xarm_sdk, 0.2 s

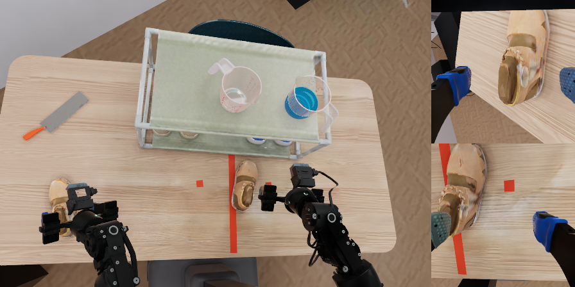R 235 -96 116, 33 8 -94, -6 -99 -11, 86. L 195 419 91, 28 63 -73, 22 -78 -59, 93. Camera 155 199 864, 27 -17 -95, -2 -99 17
right.set_servo_cartesian([235.3, -95.6, 115.8, -173.3, -18.8, -5.8])
right.set_gripper_position(765)
left.set_servo_cartesian([194.9, 418.8, 91.0, -141.1, -21.0, -0.1])
left.set_gripper_position(832)

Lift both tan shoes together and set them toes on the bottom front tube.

right.set_servo_cartesian([236.4, -71.1, 114.1, -171.0, -16.4, -8.5])
right.set_gripper_position(767)
left.set_servo_cartesian([183.3, 427.4, 94.4, -150.3, -22.4, 3.9])
left.set_gripper_position(772)
